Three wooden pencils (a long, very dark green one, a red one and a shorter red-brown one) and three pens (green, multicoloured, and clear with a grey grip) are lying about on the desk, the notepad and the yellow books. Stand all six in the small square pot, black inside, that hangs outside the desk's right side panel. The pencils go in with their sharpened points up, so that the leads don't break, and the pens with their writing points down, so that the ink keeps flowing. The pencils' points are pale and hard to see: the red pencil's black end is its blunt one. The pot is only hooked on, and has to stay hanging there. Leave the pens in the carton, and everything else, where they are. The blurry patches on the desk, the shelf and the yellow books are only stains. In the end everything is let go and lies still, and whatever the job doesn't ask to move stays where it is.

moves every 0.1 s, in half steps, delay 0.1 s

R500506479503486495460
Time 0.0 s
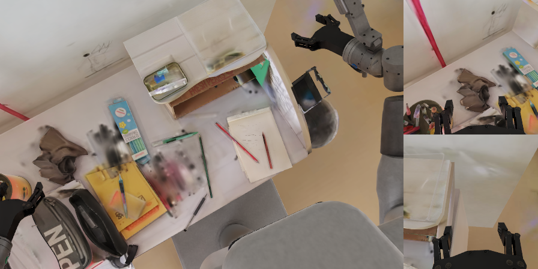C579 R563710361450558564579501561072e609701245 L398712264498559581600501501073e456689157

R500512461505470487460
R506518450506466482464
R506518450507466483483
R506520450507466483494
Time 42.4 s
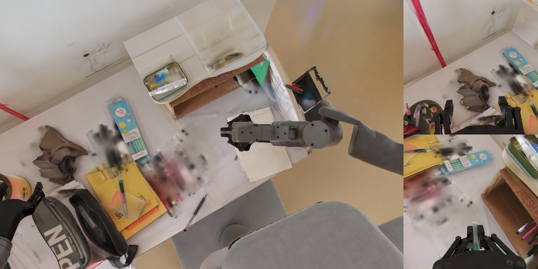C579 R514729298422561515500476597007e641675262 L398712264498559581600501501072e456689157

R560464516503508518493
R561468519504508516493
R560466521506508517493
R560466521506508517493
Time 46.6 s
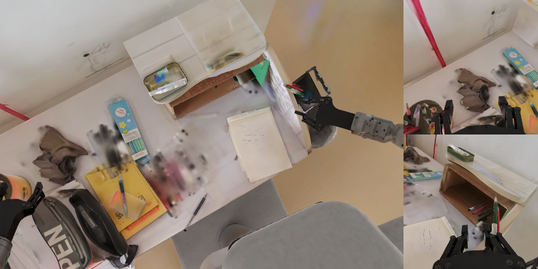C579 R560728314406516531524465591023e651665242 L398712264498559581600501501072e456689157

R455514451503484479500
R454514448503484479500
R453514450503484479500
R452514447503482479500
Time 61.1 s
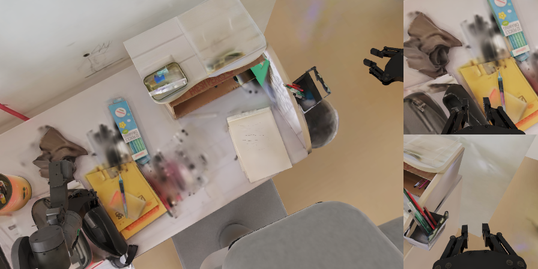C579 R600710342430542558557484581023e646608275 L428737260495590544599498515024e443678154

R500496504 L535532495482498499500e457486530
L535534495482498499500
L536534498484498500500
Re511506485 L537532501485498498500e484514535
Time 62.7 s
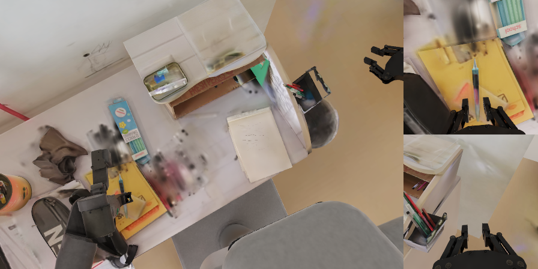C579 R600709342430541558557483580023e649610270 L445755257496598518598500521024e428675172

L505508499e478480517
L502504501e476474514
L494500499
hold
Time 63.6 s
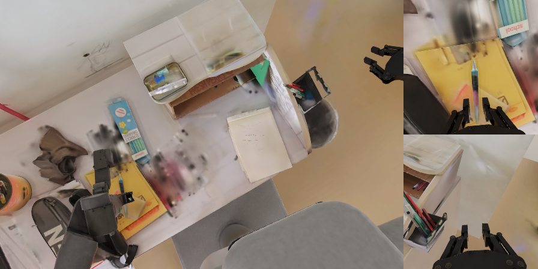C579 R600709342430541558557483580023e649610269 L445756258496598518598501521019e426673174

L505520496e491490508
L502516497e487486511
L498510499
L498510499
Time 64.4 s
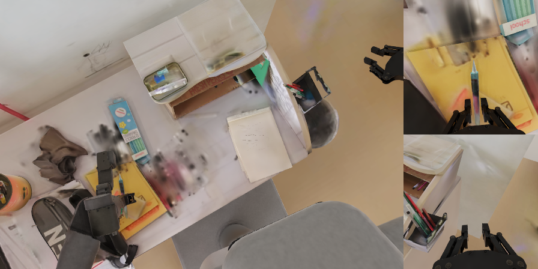C579 R600709342430541558557483580023e649611269 L446762257496598517598500520016e425673175

hold
hold
L501502498500500500484
L501502498500500500484
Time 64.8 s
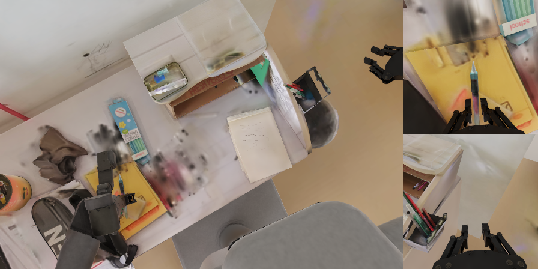C579 R600709342430541558557483580023e649611269 L446762257496598517598500520011e424672176

L500500500500500500493
L500500500500500500494
L500500500500500500494
hold
L520480509501498494494
L541460521504494489494
L552464537509492489494
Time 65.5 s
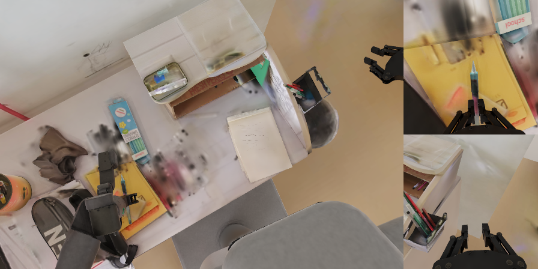C579 R600709342430541558557483580023e649611269 L449760257499599517598497522007e424673177

L559480541509492489494
L566490538505494487494
L566492538504496489494
L563496539503498490494
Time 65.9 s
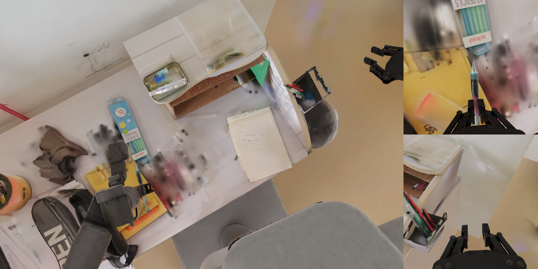C579 R600709342430541558557483580023e649611269 L461756265507598521596488527007e428679180

L564498537502498492494e518532541
L562500536500500496494e518530548
L562500536
L564504537498502499494
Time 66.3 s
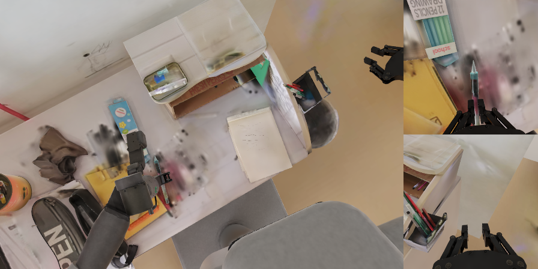C579 R600709342430541558557483580023e649611269 L474757271510597522595484527007e432686188

L564506537498504499494
L561506538498504503494e524520567
L562504536498504508494e521514575
L558504536498506511494
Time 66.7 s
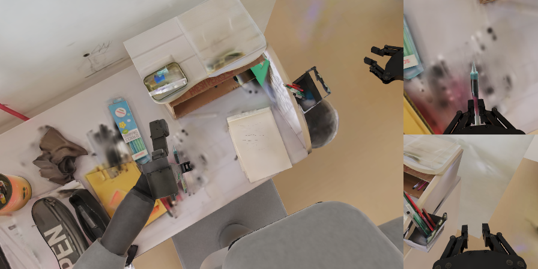C579 R600709342430541558557483580023e649611269 L487758278509598519595486526007e438692200

L559504534498506511494
L547504530498504511494
L534502529501506514494
L526502522502506513494e496460586
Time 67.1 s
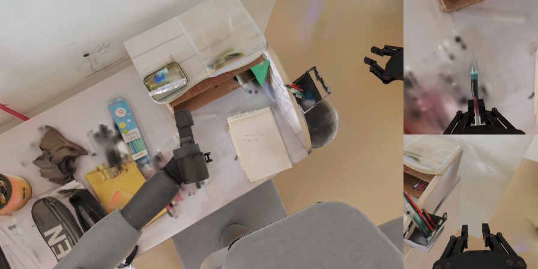C579 R600709342430541558557483580023e649611269 L498759284503598517597493524007e440690218

L521502519501504510494
L513504517499502509494
L515508511499502506494e508478546
L505512507e500476535
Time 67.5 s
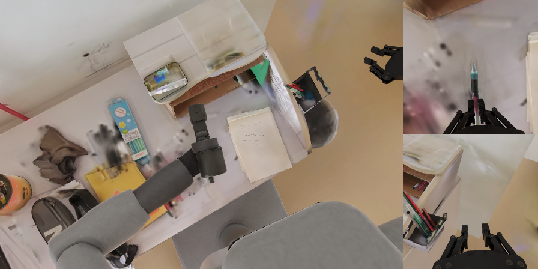C579 R600709342430541558557483580023e649611269 L503761287498599517598498522007e441685230

L499514506
L496512502
L501510503
L502510501e495476525
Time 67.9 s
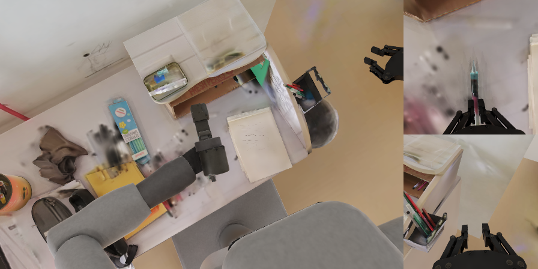C579 R600709342430541558557483580023e649611269 L503763288497598517598500521007e441682234

L501512498e493470528
L492508507
L498504503
hold
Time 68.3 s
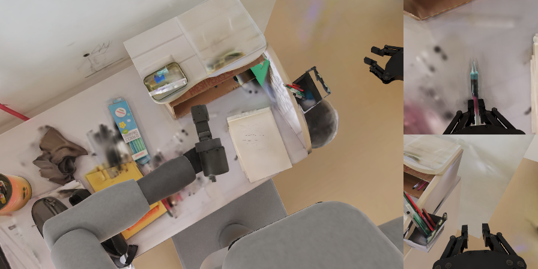C579 R600709342430541558557483580023e649611269 L503765287497599517598500521007e440679237

hold
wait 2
L499500502502500501514
L499500502502500501512
L500500500500500500509
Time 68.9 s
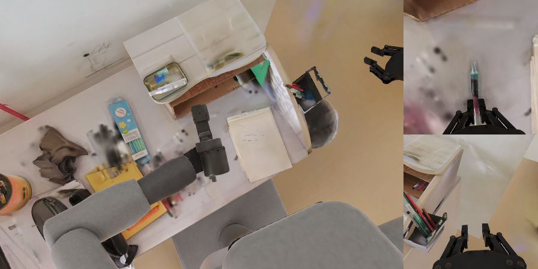C579 R600709342430541558557483580023e649611269 L503765288496598518598500521012e441679237

hold
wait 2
L501476498
L501450498
L500458507
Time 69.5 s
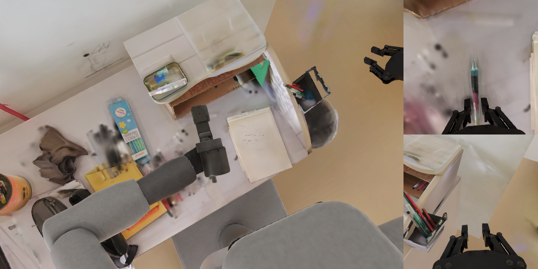C579 R600709342430541558557483580023e649611269 L503763287496599516598500521017e440678237

L499484509e494484510
L496496502e498488508
L495496504
hold
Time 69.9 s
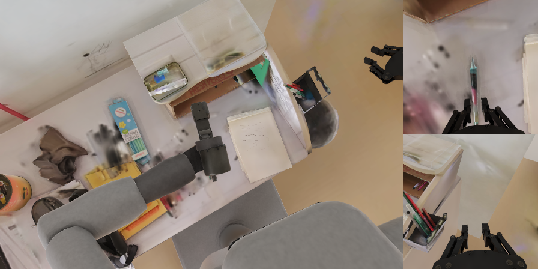C579 R600709342430541558557483580023e649611269 L503759288496598517598500522018e438676238

hold
R484506488504492493500 L479480492500494493506
R467514476508482486500 L456460484499488486506
R463512476507482488500 L450456487499486486500
R458516473509478484500 L450460487502486485500
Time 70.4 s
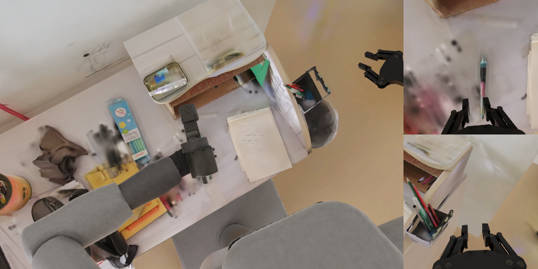C579 R597711339428544554549477584023e649611269 L498755285502599516596494527023e432673233

R447520467509474480500 L447462483503486483500e442458441
R443520467511472481500 L440462479501484487500e445456436
R442518464512472479500 L438464483503486490500
R444520465512472479500 L441466482505486491500
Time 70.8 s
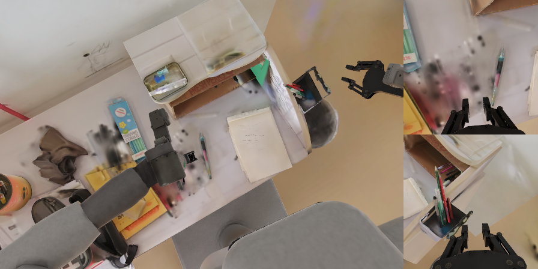C579 R587716332426552543527464590023e649611270 L487747281510598517592484536023e421665220

R442516464511472481500 L440466479505486491500
R443516467511472481500 L442466480504488493500
R439518465511470481500e507518495 L439466481505490496500
R439518465511470481500e509524496 L441464482505492499500
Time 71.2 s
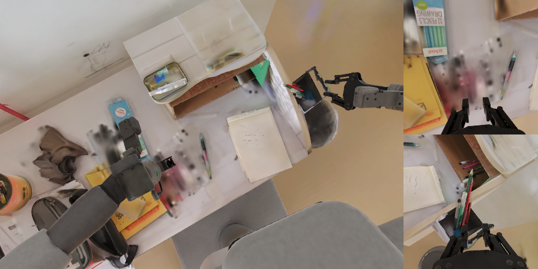C579 R576722324428562531500455589023e650613270 L475741276514597521587478544023e414657206

R438514467513472482500 L439466481506492501500
R439516465513472482500 L441466482506494501500e494470431
R439518462511470481500 L440466479505496503500e498470432
R439520462511472481500 L441468477505498503500
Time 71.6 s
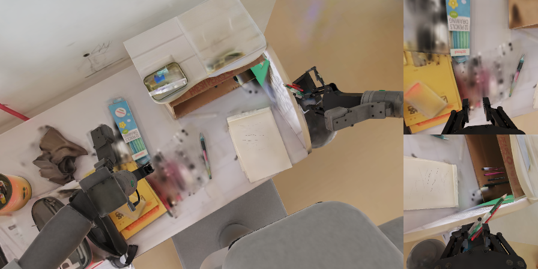C579 R565727316433571522474449582023e651619270 L463734272513596525585476547023e412650192

R440520463510472483500 L440468479504498505500
R440522460510472483500 L438466480502500508500
R439520465510472483500 L439464481502504508500
R438518464510472483500 L441464482502506508500
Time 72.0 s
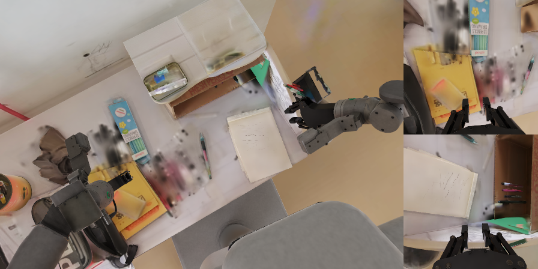C579 R555733308442580514449450570023e652633270 L450728267509596527586479546023e412642181

R437518468512472484500 L439466481501506510500
R435518465511472485500 L439466481501508510500
R436520463509474484500 L439466481500510512500
R437522461510472483500 L438466483498512511500
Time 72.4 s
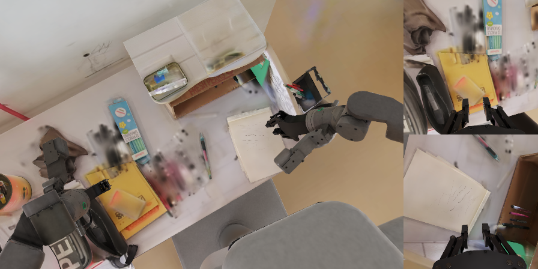C579 R545739301452587510428455553023e648655271 L439721262504596526590485540023e414636173

R437522461510472483500 L444468486497512510500
R439522462508472482500 L449472489497510510500
R440524463508472482500 L458476489496510507500
R444522465510472483500 L451472485493514508500
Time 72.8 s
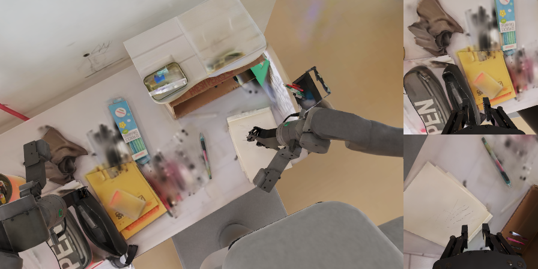C579 R534744294465593508413464534023e636672275 L428716258500597523595493532023e416633169

R450520466509474484500 L440466484491518511500
R461514475506480490500 L447470488494514510500
R459518471506480485500e433516540 L474484497498506503500
R452526467509474480500e412516548 L493494500
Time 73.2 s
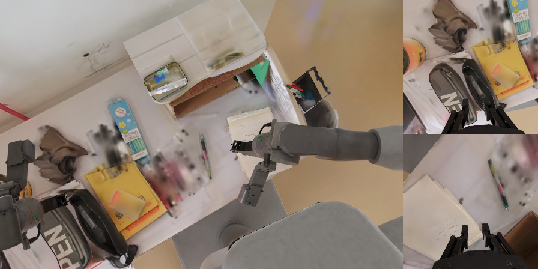C579 R525748288474596509405473517023e621681280 L419711255496598517598500521023e417632168

R448522470510472483500
R456520472510476483500
R464518479509478484500e407460573
R468514488510478487500
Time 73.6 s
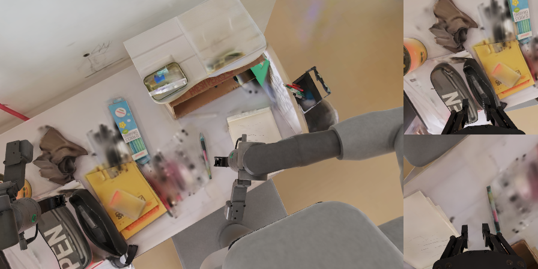C579 R516753280485598510401485499023e603681291 L418711255496598517598500521023e417632168

R471512490509484489500
R478512487506488490500e433472528
R481510493507488492500
R482508494506490494500 Le499490502
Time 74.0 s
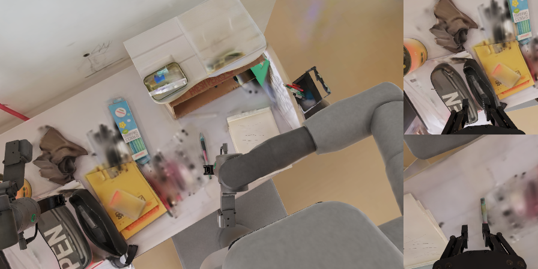C579 R511756278492599514401494487023e588675299 L418710255496598517598500521023e417632168

R488506493503492495500e460478514 Le499488502
R490506494502494497500e460472516 L500504496
R490504501504494498500
R491504499504496498500
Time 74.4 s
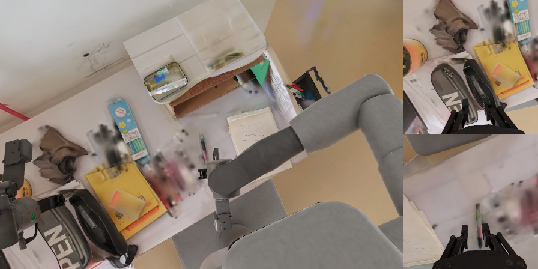C579 R508758276494599516402497482023e580671301 L418710255496598517598500521023e417631168

R493504496502496497500
R494504494e464468514
R496506495501496498500e462460517
R493504508505496499500
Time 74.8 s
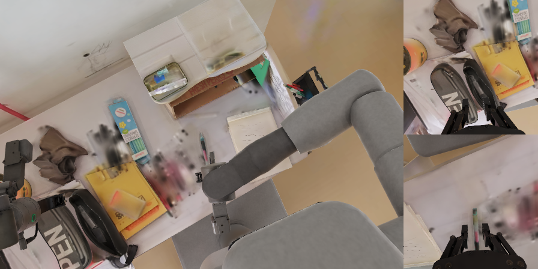C579 R507759275496599516402499480023e575669302 L418710255496598517598500521023e417631168

R498504503
hold
hold
hold
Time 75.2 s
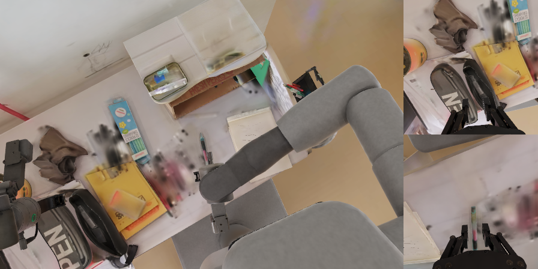C579 R506759275496598517402500479023e572666303 L418710255496598517598500521023e417631168

R501512498498498499492
R501520498498498499492
R500520496500500500495e480486502
R500516496e475478507
R499512506
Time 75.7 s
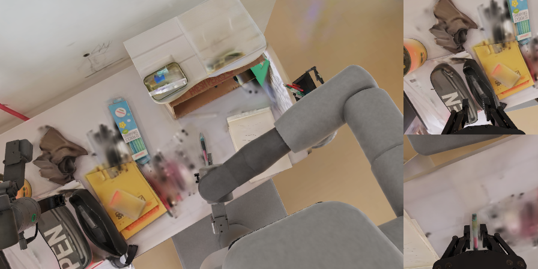C579 R506762274496599516402500479016e571666303 L418710255496598517598500521023e417631168

R498514503500498500500
R498514499
R500514496e483488502
R500508496e483486502
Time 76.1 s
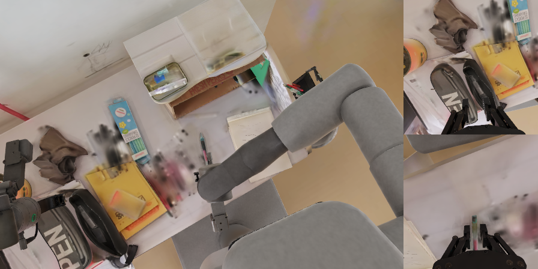C579 R506765275496599517402500478016e569665303 L418710255496598517598500521023e417631168

R498500503
hold
hold
R500500500500500500484
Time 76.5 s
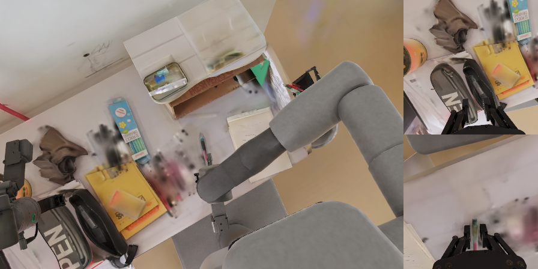C579 R506766275496599517403500478016e567663303 L418710255496598517598500521023e417631168

R500500500500500500484
R500500500500500500494
R500500500500500500494e493492500
R500500500500500500494e493492500
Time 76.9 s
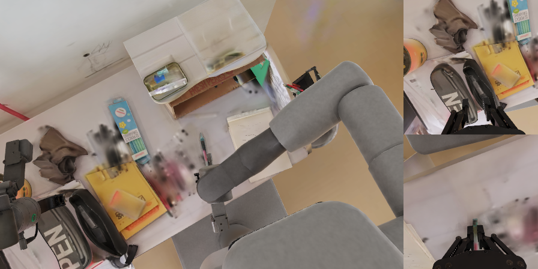C579 R506766275496599517403500478007e567663303 L418710255496598517598500521023e417631168

hold
hold
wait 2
R498484499
R500466500
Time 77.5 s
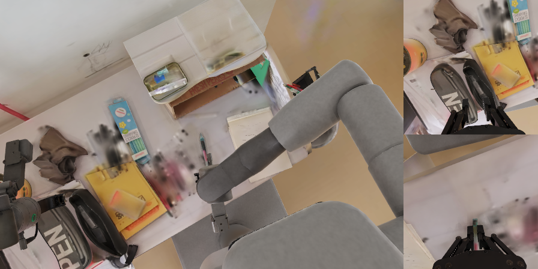C579 R506765275496599517403500478007e568661304 L418710255496598517598500521023e417631168

R521444503491510504494
R543434509483520509494e576450537
R554434515480526511494e598448534
R555436516480526511494
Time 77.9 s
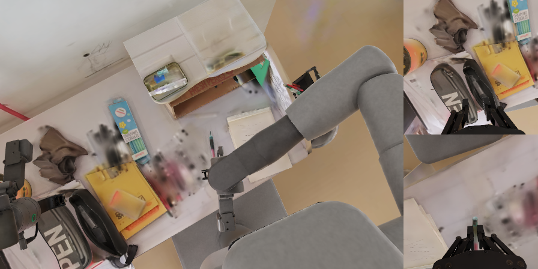C579 R512755275494600508401495487007e577655308 L418710255496598517598500521023e417631168

R555442516480526511494
R552444514480526511494
R551446516480526511494
R549446519480526511494
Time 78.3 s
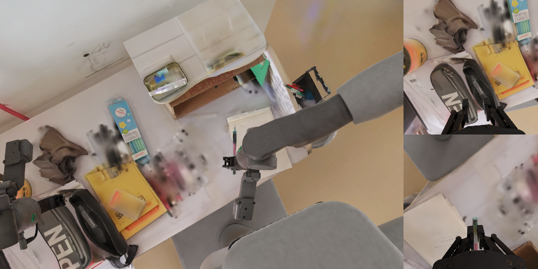C579 R524743277487599494401488507007e601649309 L418710255496598517598500521023e417631168

R550444522480526511494
R549444526480526511494
R549442531480526511494
R549442535480528511494
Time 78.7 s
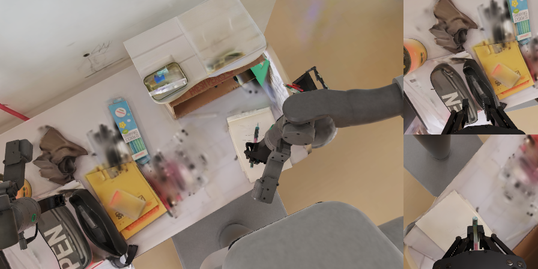C579 R534732280478596481405483527007e624642301 L418710255496598517598500521023e417631168

R548440542480530511494
R548440544480530511494
R546444552480528511494
R543448553480528511494
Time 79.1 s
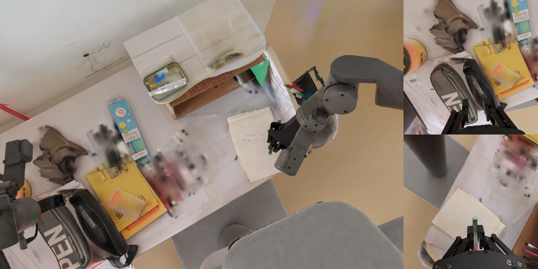C579 R544720287465589470414483549007e640637288 L418710255496598517598500521023e417631168

R541458556481530510494
R540466555479530509494
R538480559478528510494
R535488560478528510494
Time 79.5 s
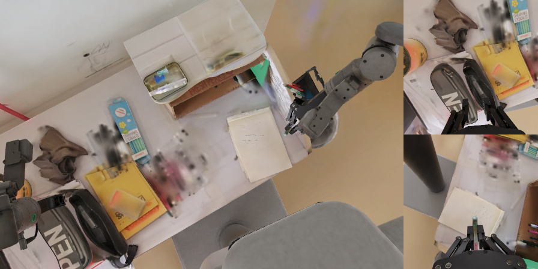C579 R552712297452580464427486567007e647634280 L418710255496598517598500521023e417631168

R535496560476530509494
R535500560476530509494
R535506560477528508494
R533508559476528509494
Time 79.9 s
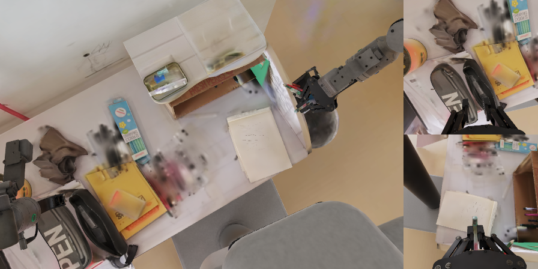C579 R558710309438569463444494583007e648634279 L418710255496598517598500521023e417631168

R531518555478526510494
R530532552480526507494
R521544535484518504494
R517552522489510503494
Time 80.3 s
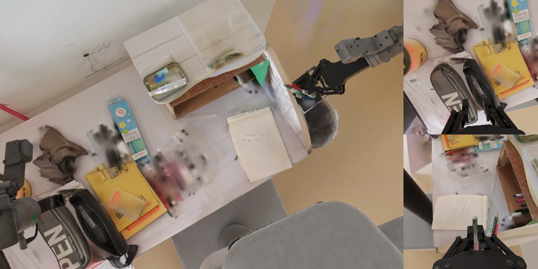C579 R563713320427559466460504592007e646636282 L418710255496598517598500521023e417631168

R510550506495504501494
R507546500
R504540498
R504534498
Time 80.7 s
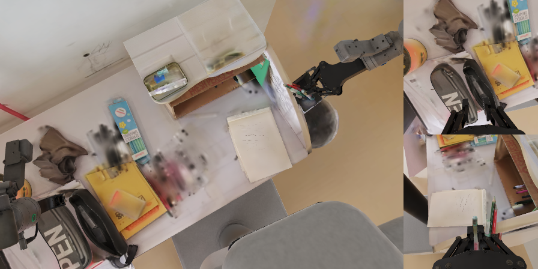C579 R565723322425557466463506593007e643640286 L418710255496598517598500521023e417631168

R504528498
R503522499
R501518498
R501516498
